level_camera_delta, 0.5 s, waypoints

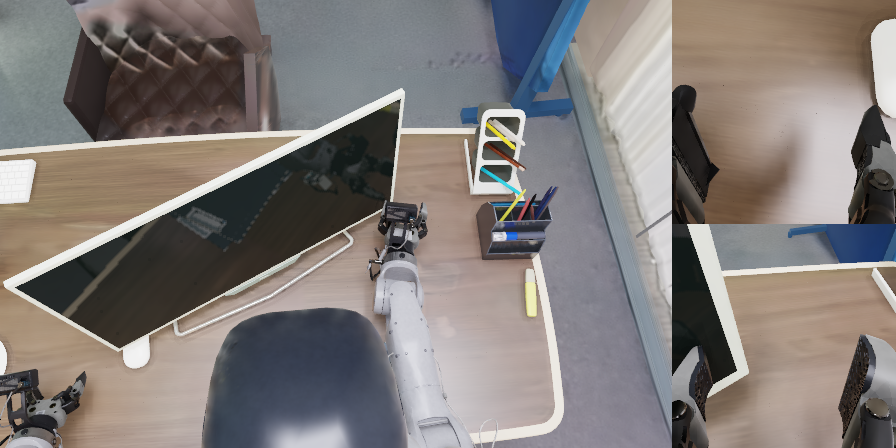R 149 1113 545, 13 14 98, 99 -1 -13, 82. L -601 1138 145, -16 59 79, 98 0 20, 86. Camera 1248, -1 91 41, 100 1 0

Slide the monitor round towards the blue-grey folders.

R491493519501499500501
